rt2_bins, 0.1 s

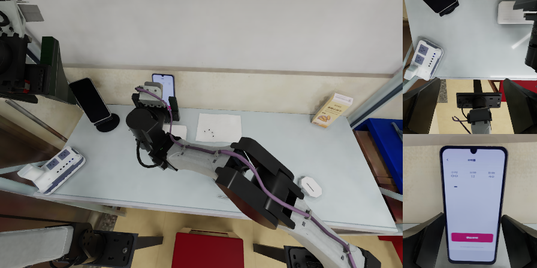R 437 175 125, 100 -2 4, -2 -100 -5, 76. L 273 345 300, 47 -1 -88, -2 -100 1, 86. Camera 50 6 541, 52 6 -85, 7 -100 -3

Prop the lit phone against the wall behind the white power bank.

0 128 128 126 127 128 128 152 128 128 128 128 128 128 0
